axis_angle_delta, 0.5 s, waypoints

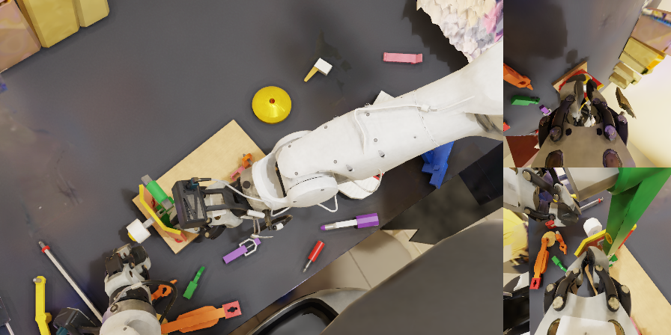R 403 63 86, 25 85 -46, 94 -33 -10, 0. L 411 157 101, 70 -20 -68, 70 7 71, 1. Camera 208 46 1001, 22 -15 -96, -56 -83 0

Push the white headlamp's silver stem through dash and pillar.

right position: 0.0 0.0 0.0
left position: 1.6 1.8 -1.5; rotation: 0.65 0.01 -0.76 0.6; gripper: 0.0
